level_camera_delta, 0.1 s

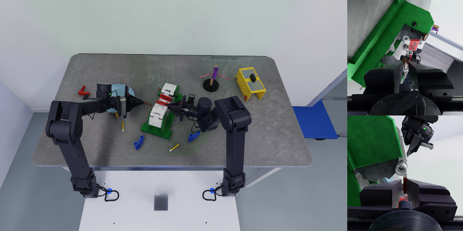R -13 805 549, -96 -1 27, 7 -97 22, 6. L -145 802 563, 93 29 21, 17 -87 47, 7. Camera 928, 2 85 52, 100 -2 0

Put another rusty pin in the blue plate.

R500500500500500500494 L499499500499500500493
